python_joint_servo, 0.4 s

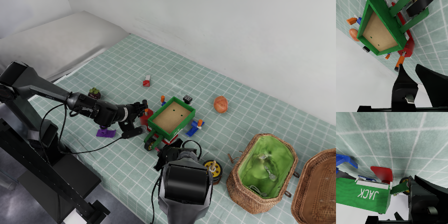R joints 28 98 -37 83 27 42, 245 -55 38, 16 61 -77, -98 5 -17, 9. L joints -60 90 -56 52 55 41, 285 91 146, 67 12 -73, -60 67 -44, 35. Camera -67 -331 826, 49 38 -79, 61 -79 -1
right.servo_j([0.496, 1.711, -0.639, 1.454, 0.471, 0.740])
right.gripper.move(0.009)
left.servo_j([-1.053, 1.569, -0.972, 0.899, 0.968, 0.711])
left.gripper.move(0.035)

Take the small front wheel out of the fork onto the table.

right.gripper.move(0.000)
left.servo_j([-1.110, 1.690, -1.185, 0.573, 1.130, 0.004])
left.gripper.move(0.030)
